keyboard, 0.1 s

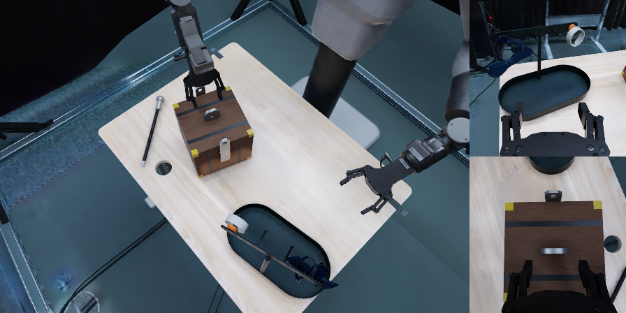R -69 668 498, 20 86 -47, -93 1 -38, 61. L 278 694 244, -85 29 -45, -47 -1 88, 72. Camera 879, 0 90 45, 100 0 0

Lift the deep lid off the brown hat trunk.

-
